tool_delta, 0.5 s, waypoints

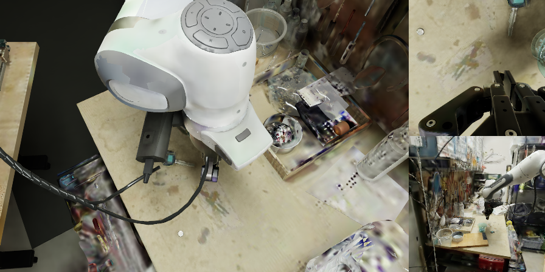R 22 582 238, 1 100 0, 13 0 99, 10. Camera 673, 1 89 45, 100 -1 0

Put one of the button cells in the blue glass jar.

R528577496499500500490
